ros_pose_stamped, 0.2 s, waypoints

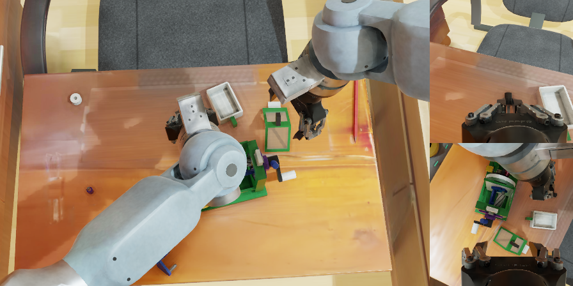R 445 -135 156, 2 17 -99, 88 46 9, 72. L 521 36 18, 59 16 -79, 27 -96 0, 13. Camera 102 -2 1099, 31 -2 -95, -5 -100 0
right_pose: {position: {x: 0.4454, y: -0.1352, z: 0.1555}, orientation: {x: -0.516, y: -0.853, z: -0.076, w: 0.035}}
right_gripper: {position: 0.0721}
left_pose: {position: {x: 0.5206, y: 0.0359, z: 0.0184}, orientation: {x: -0.937, y: -0.129, z: -0.322, w: 0.043}}
left_gripper: {position: 0.0127}

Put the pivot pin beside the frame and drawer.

right_pose: {position: {x: 0.4455, y: -0.1354, z: 0.1555}, orientation: {x: -0.515, y: -0.853, z: -0.076, w: 0.035}}
right_gripper: {position: 0.0720}
left_pose: {position: {x: 0.5206, y: 0.0397, z: 0.0116}, orientation: {x: -0.937, y: -0.128, z: -0.322, w: 0.046}}
left_gripper: {position: 0.0000}
